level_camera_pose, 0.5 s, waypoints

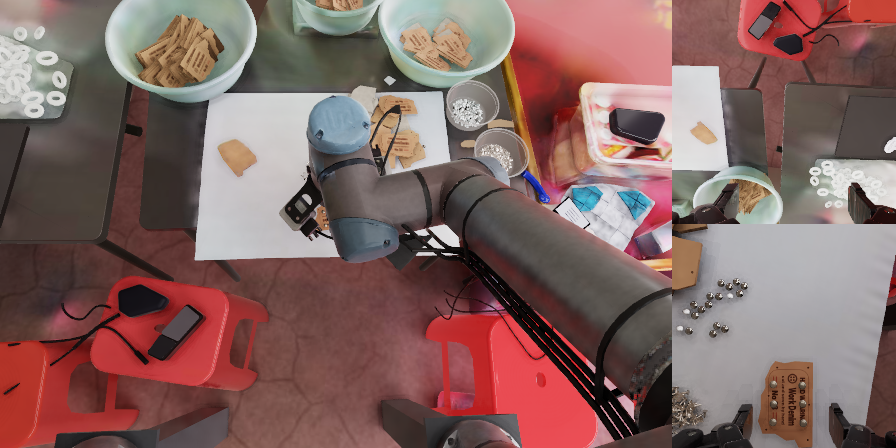R 22 723 269, 0 100 0, 19 0 -98, 64. L -423 350 182, -4 89 45, -100 -1 -6, 87. Camera 768, 4 95 32, 100 -4 0
R505681317500600500519500402064 L394588296496589545400499494087

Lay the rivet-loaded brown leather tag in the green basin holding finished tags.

R506687318500600500519500402064
